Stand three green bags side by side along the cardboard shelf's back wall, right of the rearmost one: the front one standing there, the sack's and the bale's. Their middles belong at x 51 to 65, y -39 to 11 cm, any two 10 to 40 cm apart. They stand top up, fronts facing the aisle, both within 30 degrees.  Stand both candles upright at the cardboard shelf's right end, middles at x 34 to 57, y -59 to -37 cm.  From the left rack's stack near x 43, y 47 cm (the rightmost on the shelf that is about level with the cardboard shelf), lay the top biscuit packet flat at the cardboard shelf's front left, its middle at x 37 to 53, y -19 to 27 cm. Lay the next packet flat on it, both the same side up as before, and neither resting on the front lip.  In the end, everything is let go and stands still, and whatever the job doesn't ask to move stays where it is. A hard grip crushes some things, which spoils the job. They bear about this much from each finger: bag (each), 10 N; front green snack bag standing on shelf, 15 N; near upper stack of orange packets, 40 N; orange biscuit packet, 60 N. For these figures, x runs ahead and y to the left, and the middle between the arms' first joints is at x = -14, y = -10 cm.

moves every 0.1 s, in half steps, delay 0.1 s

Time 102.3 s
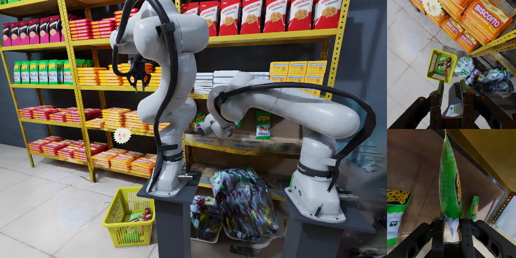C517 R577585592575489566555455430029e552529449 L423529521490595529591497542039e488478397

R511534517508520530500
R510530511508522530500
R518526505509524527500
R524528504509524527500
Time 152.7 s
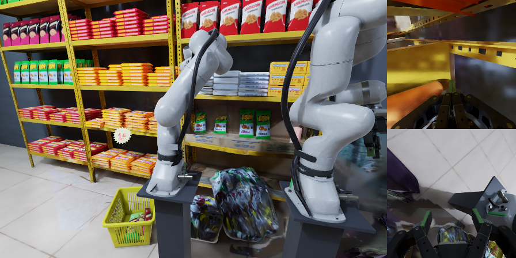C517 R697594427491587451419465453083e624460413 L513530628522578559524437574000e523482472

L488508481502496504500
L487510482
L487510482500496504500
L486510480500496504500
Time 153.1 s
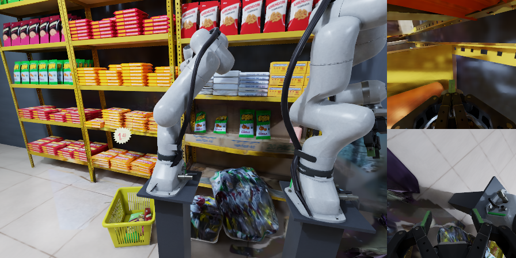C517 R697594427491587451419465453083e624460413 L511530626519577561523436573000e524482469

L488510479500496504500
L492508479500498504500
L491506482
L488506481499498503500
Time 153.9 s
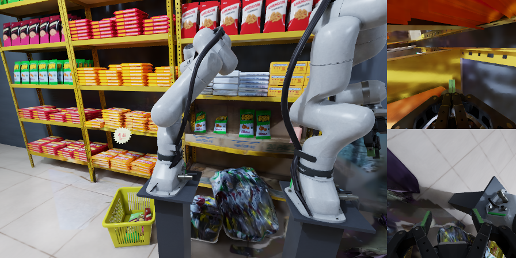C517 R697594427491587451419465453083e624460413 L506531620512577563524436573000e527482464

L495504480
L496502479
L496502479
L499502485
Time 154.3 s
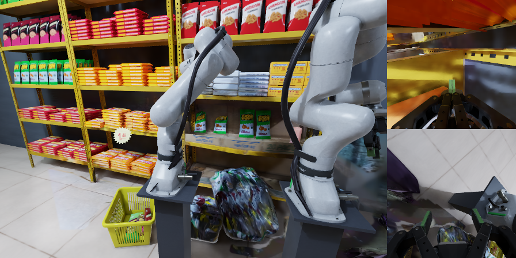C517 R697594427491587451419465453083e624460413 L505531617510577563523436574000e528482461

L500504487497502504500
L499504485497504504500
L497504481497506504500
L498506479496508506500
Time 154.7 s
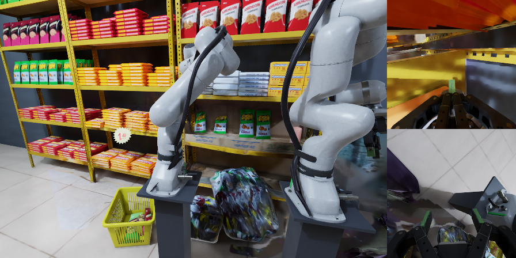C517 R697594427491587451419465453083e624460413 L504531615509578562527438574000e528482460

L500504487497506504500
L504500494
L503502496
L503502496
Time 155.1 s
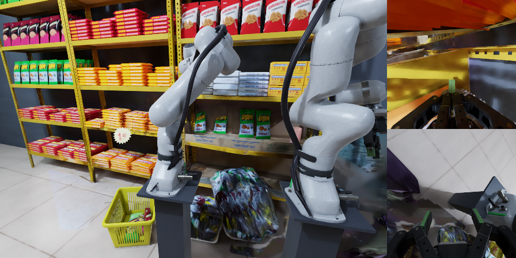C517 R697594427491587451419465453083e624460413 L503531614509578561530439574000e528482459

L503502496
L503502496
L504502498
L504500498
L504500498
L502494504504498498500
L502486508508498498500
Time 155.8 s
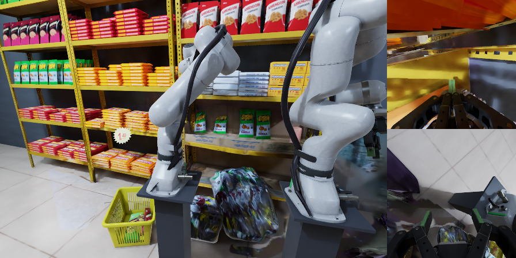C517 R697594427491587451419465453083e624460413 L503531614510578561529439573000e528482459

L502480513511496499500
L499482512510496502500
L493484512510494502500
L491482513510494502500
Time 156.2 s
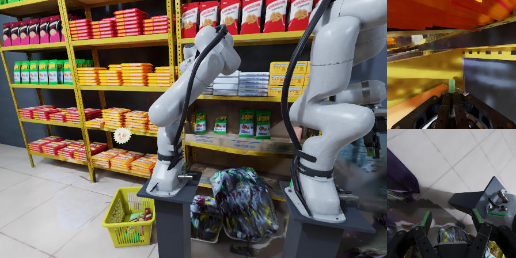C517 R697594427491587451419465453083e624460413 L504528616509574566528434570000e529482458

L491482513511494504500
L490482516511494504500
L492482515511494504500
L490480516511492504500
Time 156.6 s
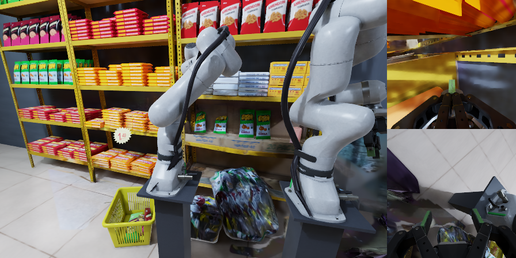C517 R697594427491587451419465453083e624460413 L503524618506570572526430566000e530484458

L490476516511492504500
L493476517513494503500
L494474514513498503500
L493474512512500507500
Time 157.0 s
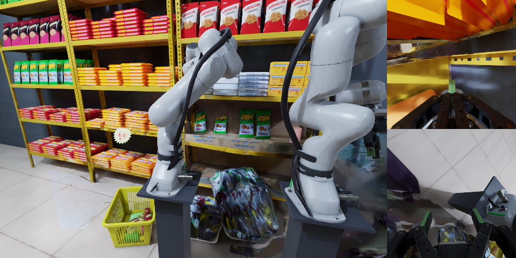C517 R697594427491587451419465453083e624460413 L503519621502563578525425561000e532485458

L496472509512502510500
L497472508514504511500
L497472508514504511500
L496472506513504509500
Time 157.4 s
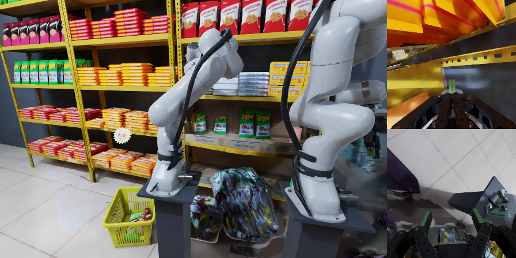C517 R697594427491587451419465453083e624460413 L503513622500556583532421553000e532485457

L501472506512504505500
L504470507513504503500
L504468509514504502500
L506468508516504501500
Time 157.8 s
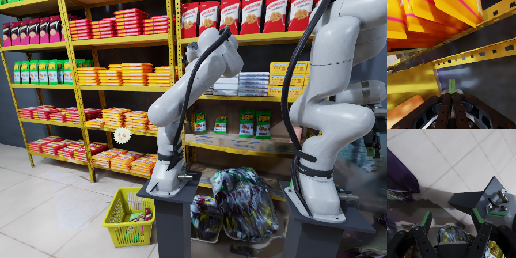C517 R697594427491587451419465453083e624460413 L504508623501549587536419546000e531484456

L507470505519502502500
L508470503519502502500
L512470501519500497500
L510468502520498495500
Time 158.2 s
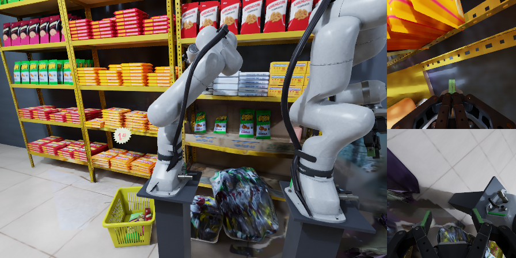C517 R697594427491587451419465453083e624460413 L507501623504537593536413533000e529482455

L506472499516496492500
L510476497514496488500
L506476490511494486500
L504478485510492484500
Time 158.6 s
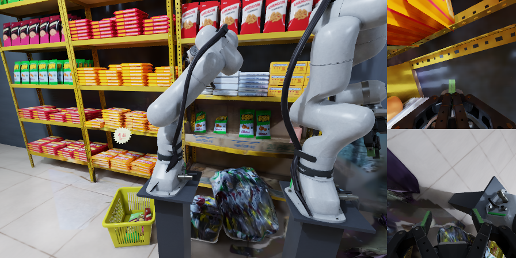C517 R697594427491587451419465453083e624460413 L509497622504528596529408526000e529482453

L502480481507494483500
L499482485507496483500
L499482485507492483500
L504484485505488484500
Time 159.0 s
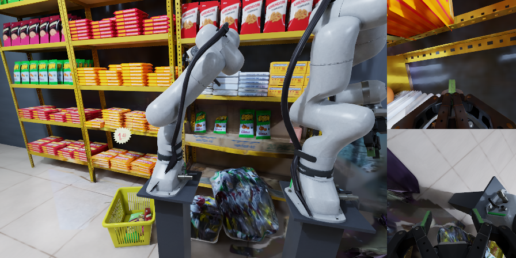C517 R697594427491587451419465453083e624460413 L511493619504522597515403521000e529482450

L507488474503486487500
L509492469500486491500
L505496464499490494500
L504496462500494496500
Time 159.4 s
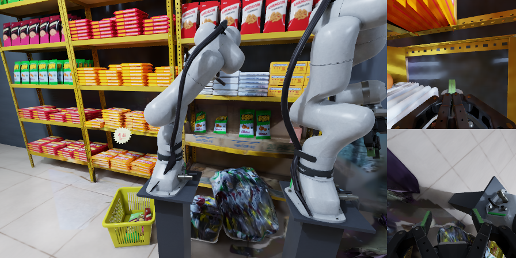C517 R697594427491587451419465453083e624460413 L513491613498521598504402521000e528481445

L504494458504494496500
L508492454506492495500
L507492447507492496500
L499492445505492497500
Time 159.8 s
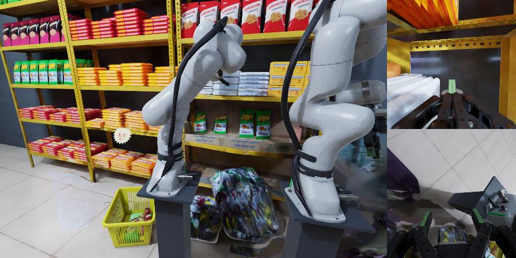C517 R697594427491587451419465453083e624460413 L516490603494518598499402518000e527481436

L492492439505494497500
L495492436506494499500e505520437
L494492429506496499500
L495492427505498497500
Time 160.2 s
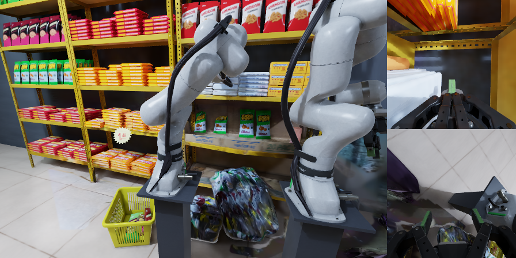C517 R697594427491587451419465453083e624460413 L515489592491515599497401514000e527483426

L494494456
L489496456504498500514
L483496448504496500510
L490496449504498500506e485516452
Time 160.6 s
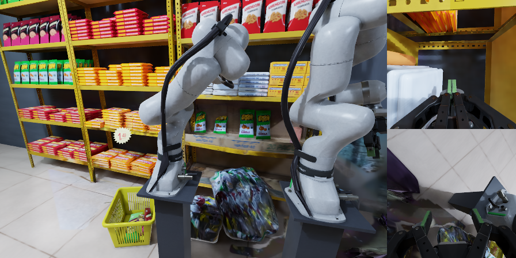C517 R697594427491587451419465453083e624460413 L513488579490511599495401511013e525486414

L494500443504502498516
L481496449504498500517
L484498445505498502518
L492500453504500500528e485522456
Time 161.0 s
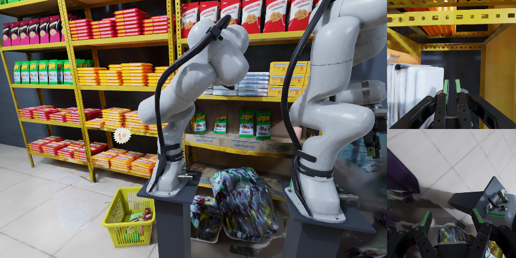C517 R697594427491587451419465453083e624460413 L512489568491509599495401509028e521490404

L488496468504500500519
L490498476504500500518
L494496479504500500509
L495496480
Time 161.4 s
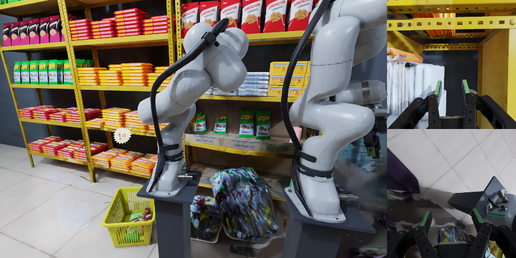C517 R697594427491587451419465453083e624460413 L511489562491507599495400507047e519493398

L494498483e490502489
L493496486
L495496485503498501500
L496496487
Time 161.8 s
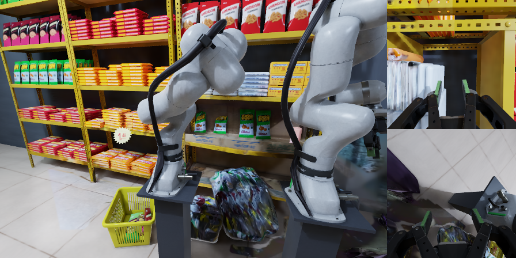C517 R697594427491587451419465453083e624460413 L510489559492506599494400506047e516495394

L495496489
L496498496
L496496497
L497494499
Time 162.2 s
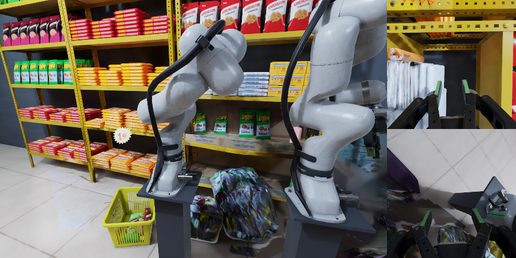C517 R697594427491587451419465453083e624460413 L510489557492506599495400505047e515496393

L497494499
L497494499
L497496499
L498496501
hold
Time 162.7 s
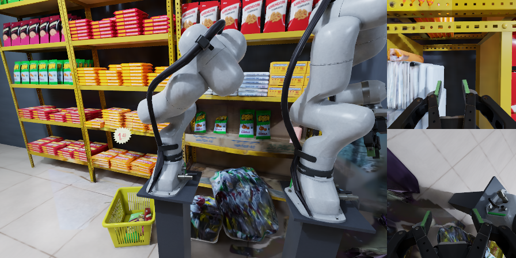C517 R697594427491587451419465453083e624460413 L510489557491505599495400505047e515496393

hold
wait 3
Le504506500
L500494500e504504498
L499490498502502504500e498504496
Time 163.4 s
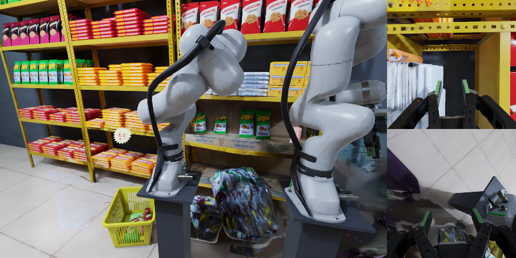C517 R697594427491587451419465453083e624460413 L510488558490505599495400504047e516496393

L500484496503504505500e493500495
L504470494504506504500e488496493
L498464496503504505500e480492492
L497466495500506509500e474492488
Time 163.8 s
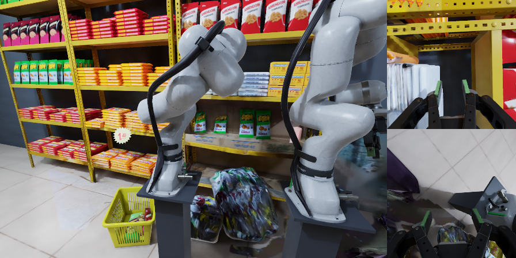C517 R697594427491587451419465453083e624460413 L509482557493502600500400502047e514496392

L500464491501508511500e468492485
L496460488503508510500e469490486
L496452488504508512500e470492488
L496450491503508514500e467492487
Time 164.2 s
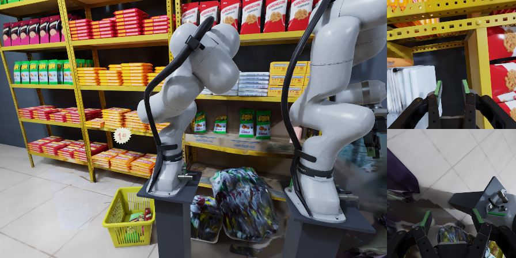C517 R697594427491587451419465453083e624460413 L509474555497500600507400500047e509495390

L492456488503508514500e462492486
L493454486503508514500e459492485
L493452486504510516500e457492486
L488456488502510517500e453492486
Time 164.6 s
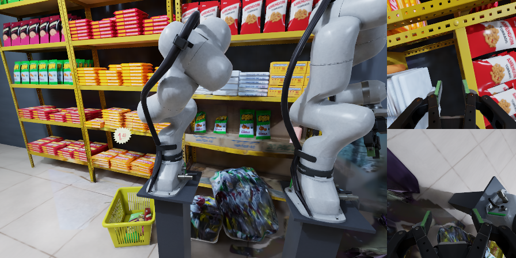C517 R697594427491587451419465453083e624460413 L507463552503497600520402496047e502493387

L487460487500510518500e448492486
L488462488500508518500e446492486
L483472488500508518500e445494489
L486472489500510518500e444492490
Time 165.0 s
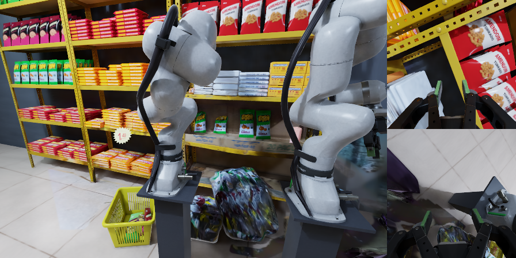C517 R697594427491587451419465453083e624460413 L505455550509497600532405494047e493491385

L483476493499510521500e443494493
L479484495497508521500e439494494
L480492496497508521500e437496495
L480500496496508520500e436496496
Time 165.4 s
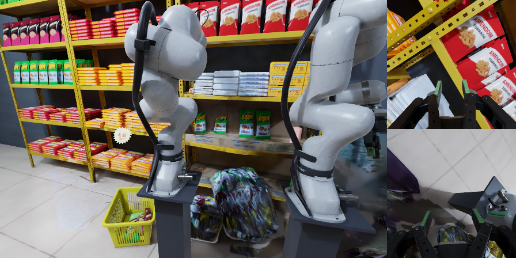C517 R697594427491587451419465453083e624460413 L500450548515500599548413492047e481490383

L478506500496510520500e435498499
L479512504495510522500e435498503
L480518505494510523500e434498506
L479524508494508523500e433500509
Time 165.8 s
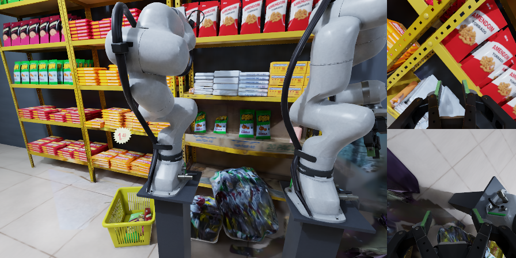C517 R697594427491587451419465453083e624460413 L496451549520505598560420491047e470490384

L480532510495508522500e434502511
L483540511495508521500e435502512
L485546514493510521500e434504515
L485548514492510524500e435504517
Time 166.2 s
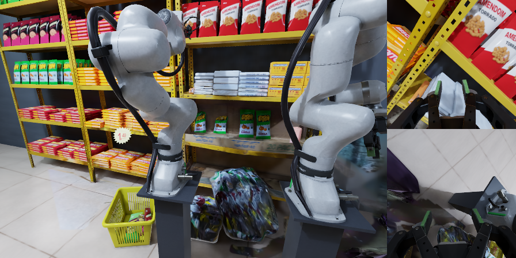C517 R697594427491587451419465453083e624460413 L492458551524513596572431491047e457490386

L487554515494510523500e436506520
L490560516494508523500e439506521
L492566515494510523500e440508523
L494564514493510521500e441508525
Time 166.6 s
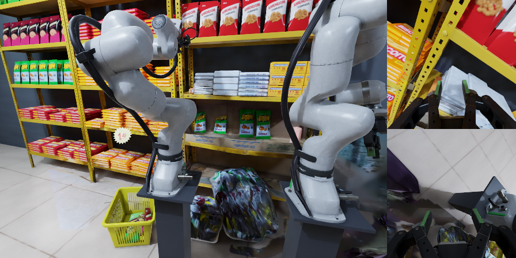C517 R697594427491587451419465453083e624460413 L488472555527523593584447489047e444491390

L495568513495510521500e442510527
L498570514495510522500e446510527
L500572513495510522500e448510530
L502570513495510521500e451510531
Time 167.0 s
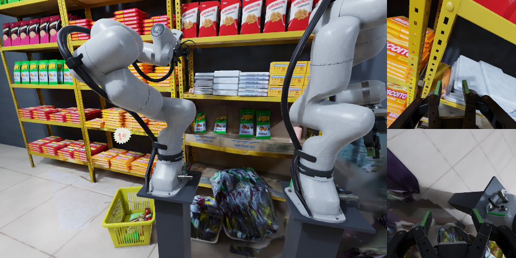C517 R697594427491587451419465453083e624460413 L487485558528531591590460485047e435492395

L504570512496510520500e453512530
L505570511498510519500e457510530
L505568511498510519500e460510531
L506566508497508517500e463512529
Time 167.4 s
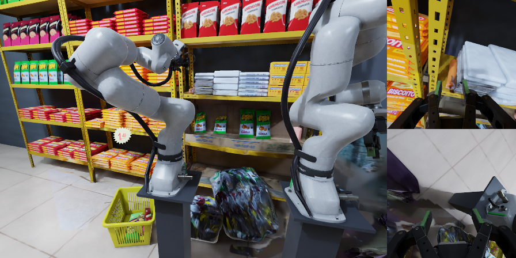C517 R697594427491587451419465453083e624460413 L488500560529538588594474480047e426494400

L510562506497508517500e463512529
L512560505499510516500e467512528
L509556504500510513500e470512526
L508552503500508513500e474510524
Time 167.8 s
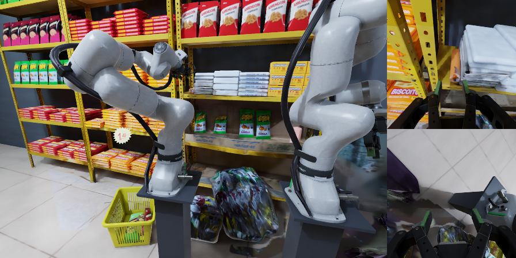C517 R697594427491587451419465453083e624460413 L489513561530543585596486474047e420496406

L510546502500506513500e478510522
L512542501501506511500e478508522
L510538502500506509500e479508521
L509534500499506507500e482508518
